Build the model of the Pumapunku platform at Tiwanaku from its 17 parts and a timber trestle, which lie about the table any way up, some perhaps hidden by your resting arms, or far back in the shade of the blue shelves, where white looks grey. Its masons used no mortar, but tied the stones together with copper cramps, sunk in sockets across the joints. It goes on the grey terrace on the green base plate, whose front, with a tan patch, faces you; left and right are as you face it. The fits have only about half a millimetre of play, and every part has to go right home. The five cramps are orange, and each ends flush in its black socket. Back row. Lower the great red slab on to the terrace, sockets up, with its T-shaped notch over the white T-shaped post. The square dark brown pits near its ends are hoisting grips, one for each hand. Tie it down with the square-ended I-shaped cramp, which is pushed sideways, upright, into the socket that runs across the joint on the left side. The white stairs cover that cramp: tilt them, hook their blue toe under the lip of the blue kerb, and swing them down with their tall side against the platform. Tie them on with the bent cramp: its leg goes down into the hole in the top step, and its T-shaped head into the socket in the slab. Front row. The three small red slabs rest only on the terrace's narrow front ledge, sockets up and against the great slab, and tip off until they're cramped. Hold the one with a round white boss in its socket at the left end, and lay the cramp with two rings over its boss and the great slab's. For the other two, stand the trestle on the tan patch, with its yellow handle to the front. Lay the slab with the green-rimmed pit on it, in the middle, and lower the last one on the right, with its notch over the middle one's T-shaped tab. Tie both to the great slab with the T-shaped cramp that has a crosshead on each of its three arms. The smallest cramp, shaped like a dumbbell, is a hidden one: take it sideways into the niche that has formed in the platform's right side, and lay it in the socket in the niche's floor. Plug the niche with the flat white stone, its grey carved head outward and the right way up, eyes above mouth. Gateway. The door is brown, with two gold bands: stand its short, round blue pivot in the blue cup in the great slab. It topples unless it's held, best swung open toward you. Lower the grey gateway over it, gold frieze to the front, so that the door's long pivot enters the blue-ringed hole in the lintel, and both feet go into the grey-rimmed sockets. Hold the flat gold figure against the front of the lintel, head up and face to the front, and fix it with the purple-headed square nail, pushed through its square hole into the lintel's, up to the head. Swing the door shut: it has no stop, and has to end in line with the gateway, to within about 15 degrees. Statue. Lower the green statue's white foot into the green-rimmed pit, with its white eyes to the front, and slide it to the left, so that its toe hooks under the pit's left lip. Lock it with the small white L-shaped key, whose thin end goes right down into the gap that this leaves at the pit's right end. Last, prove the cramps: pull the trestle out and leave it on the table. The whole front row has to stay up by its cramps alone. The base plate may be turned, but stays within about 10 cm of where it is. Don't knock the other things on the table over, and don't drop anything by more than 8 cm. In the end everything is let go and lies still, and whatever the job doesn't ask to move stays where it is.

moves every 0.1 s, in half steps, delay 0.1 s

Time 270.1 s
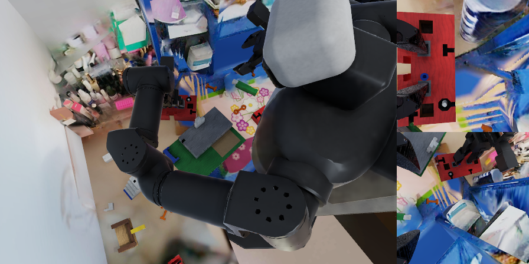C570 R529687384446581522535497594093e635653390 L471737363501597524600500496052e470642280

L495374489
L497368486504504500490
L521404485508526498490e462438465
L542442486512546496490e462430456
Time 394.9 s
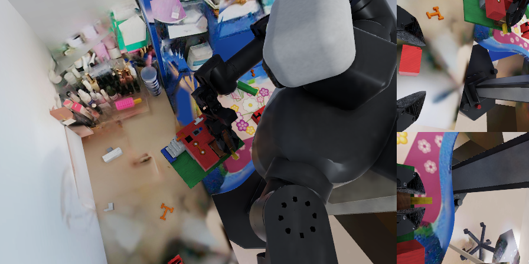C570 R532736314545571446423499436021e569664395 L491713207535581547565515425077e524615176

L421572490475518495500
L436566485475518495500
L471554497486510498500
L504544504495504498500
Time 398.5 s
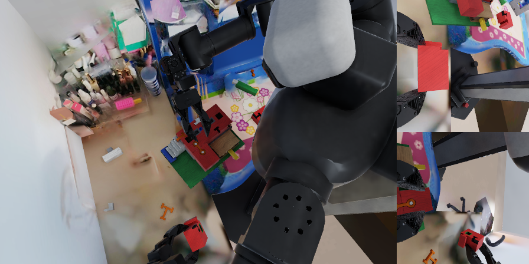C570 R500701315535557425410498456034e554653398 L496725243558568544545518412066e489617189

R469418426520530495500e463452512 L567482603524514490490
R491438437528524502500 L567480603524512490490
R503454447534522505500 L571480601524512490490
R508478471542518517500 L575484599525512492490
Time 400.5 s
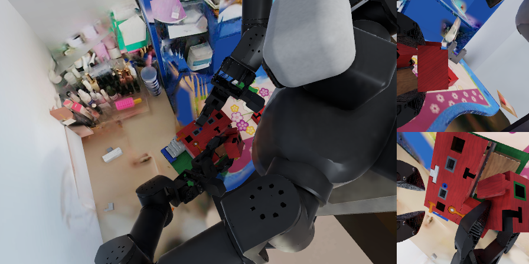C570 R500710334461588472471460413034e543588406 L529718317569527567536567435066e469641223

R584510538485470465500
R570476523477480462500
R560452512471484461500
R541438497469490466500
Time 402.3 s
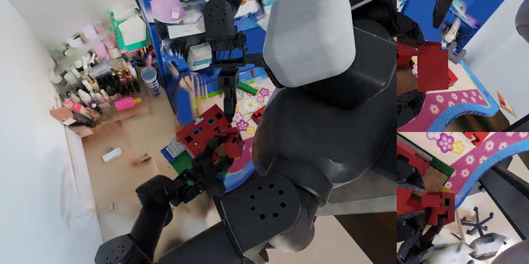C570 R526702333511578439472443422034e546580405 L529718317570526567536567436066e469641223

R515534468
R512534470497500499500
R508526476
R509518482
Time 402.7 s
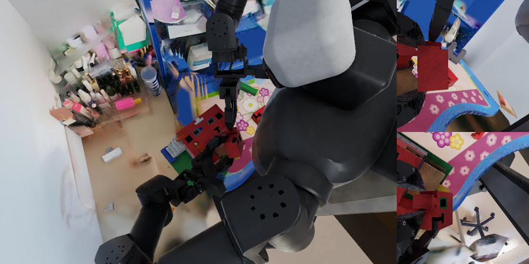C570 R528709328511578438472443423034e542585404 L529718317570526567536567436066e469641223

R504508489500500500465
R502502495500500500465e504510507
R500500500500500500475e505508506
R500500500499500498474
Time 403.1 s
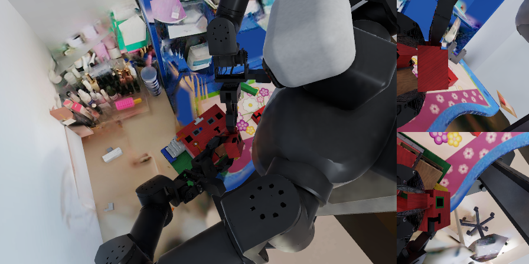C570 R528711326511578438472443423026e541587404 L529718317570527567536567436066e469641223

R500500500499500498474
hold
hold
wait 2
L500500500500500500514
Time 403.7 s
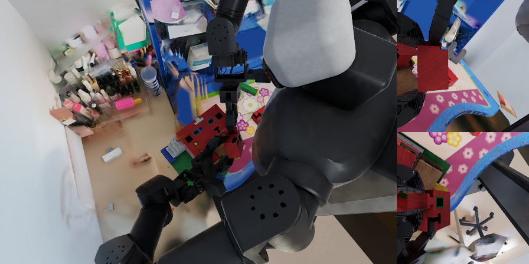C570 R528711326512578438471443423026e541588405 L529718317569527567536567436066e469641223

L500500500500500500507
L500500500500500500505
hold
hold
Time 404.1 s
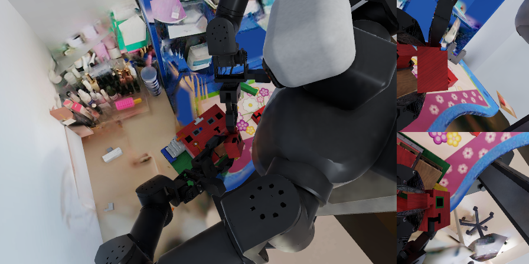C570 R528711326512578438471443423026e541588405 L529718317569526567537567436073e469640223

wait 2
L491498491
L482494482
L467494470
L460492460
L462494465
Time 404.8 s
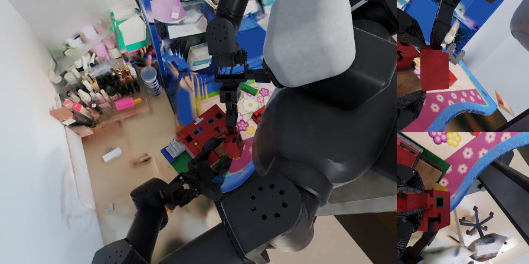C570 R528711326512578438471443423026e541588405 L525715313570526567536567436073e469639221

L470496475
L484498486
L494502492
L500502496
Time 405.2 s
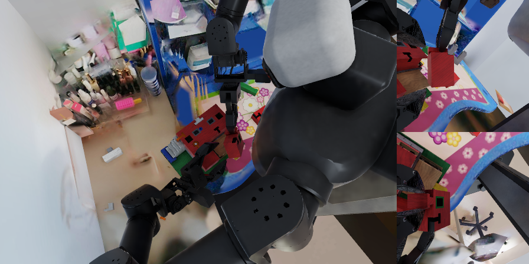C570 R528711326512578438471443423026e541588405 L521714310570526567536568436073e469636218

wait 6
L482496496499494498500
L464490491498488496500
R489500479498504496490 L436490488496480497500
R480500456497508490490 L419490485496476500500
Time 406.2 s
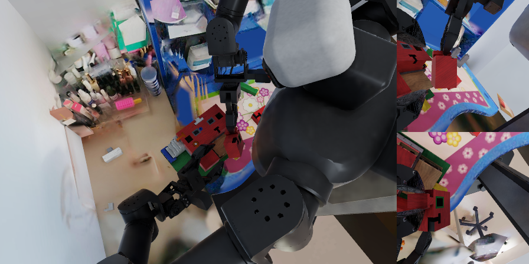C570 R528711326512578438470443423026e540589404 L516713308566526571541566437073e470634215

R470498423494512483490 L403498481493472504500
R464496402490514480490e466560481 L397502478491468504500
R465498386480518479490e474588493 L396510472488468504500
R467496376471526474490 L397514469487470505500
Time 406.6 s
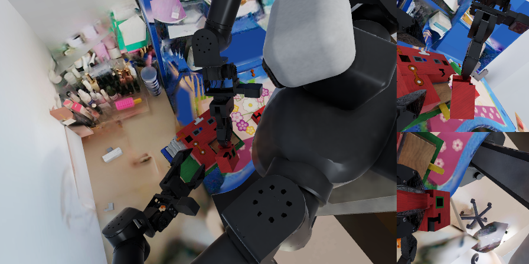C570 R521710310515573433456444430026e534597400 L497712304550530582553564444073e473629208

R472512395467532474490 L410512472489474505500
R477524413463538476490e517632507 L421510477491478504500
R487542448466546472490e546636524 L442508482493484504500
R494544470467550470490 L457506486496488502500e512500487
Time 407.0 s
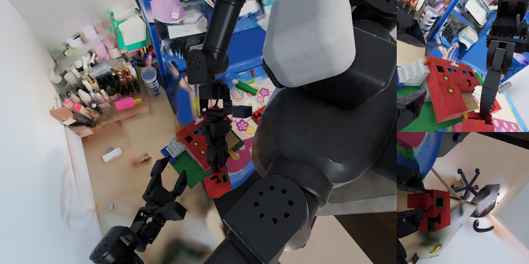C570 R515713290506552415431441459026e534618399 L480714300534537587561561450073e475626203

R497538490472550467490 L478504491498494501500
R502526499474550466490 L491500496
R503502510471548465490e572562527
R506486517467544465490
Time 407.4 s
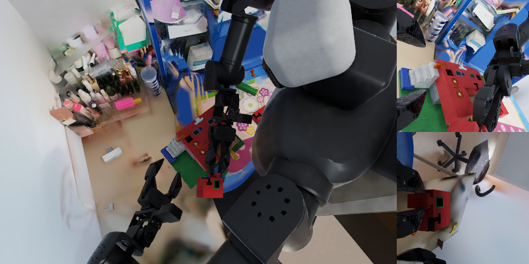C570 R512719289483535408411455500026e546636404 L475714298530538587562561452073e477626202

R517474538463544471490
R531476558462544474490
R557494579470544475490
R576508585476544479490
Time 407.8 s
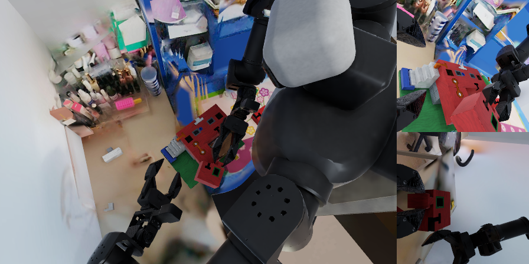C570 R516713299458516411410478539026e564644410 L475714298530538587562561452073e477626201

R577520587487548475490e636508526
R568528587496552470490e634492522
R539532568499546476490
R521542546503534479490
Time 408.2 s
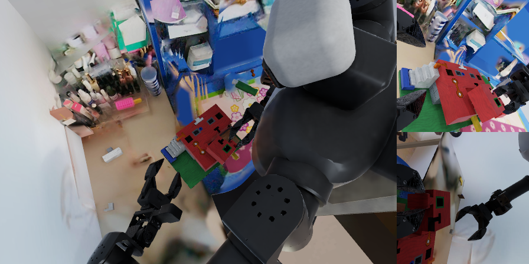C570 R528718317431520430428496569026e587646415 L475714298530538587562561452073e477626201

R508542521503516487490
R504546509503506496490
R501530502
R504506494
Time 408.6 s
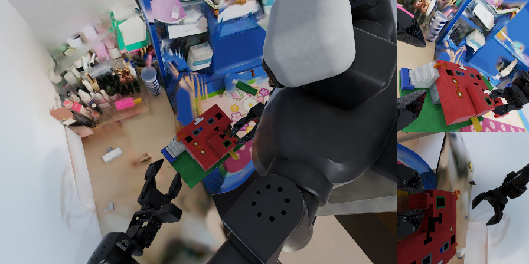C570 R530726322425526439436499577026e591648413 L475714298530538587562561452073e477626201

R503498496
R501498497
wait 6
R496506500502500495490
R490514498506502490490
R488512499504502496490
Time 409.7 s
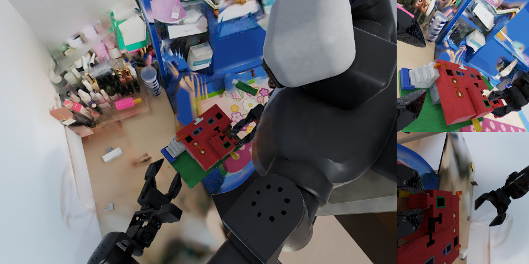C570 R529728321426528439436500577026e591649413 L475714298530538587562561452073e477626201

R490508503
R495512503
R498510501
R498504501
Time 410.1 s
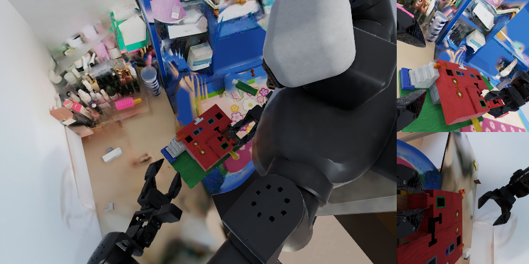C570 R528730321426530440437500578026e590649412 L475714298530538587562561452073e477626201

hold
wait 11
R498500501503500496490
R498498501505500493490
R499498503504500496490
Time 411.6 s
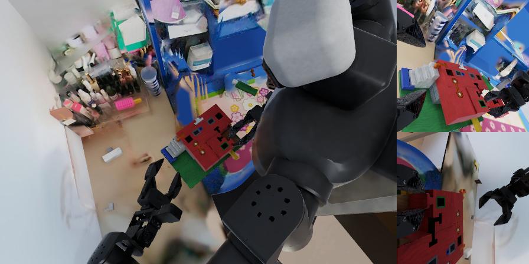C570 R528730321426532440437500578026e590649413 L475714298530538587562561452073e477626201

hold
R501500502
R501502502
hold
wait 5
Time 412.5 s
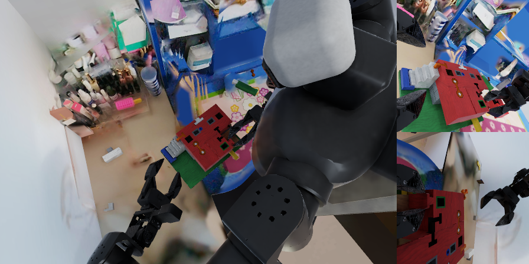C570 R528730321427533440437500577026e590648413 L475714298530538587562561452073e477626201

R500500500
R500500500500500500514
R500500500500500500508
R500500500500500500506
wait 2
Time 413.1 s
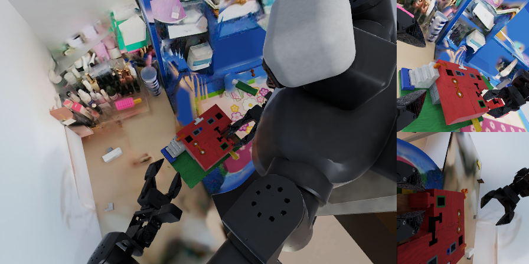C570 R528730322427533441437500578033e590647414 L475714298530538587562561452073e477626201

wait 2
R509496504
R517492512
R526488521
R531486527
R528488524
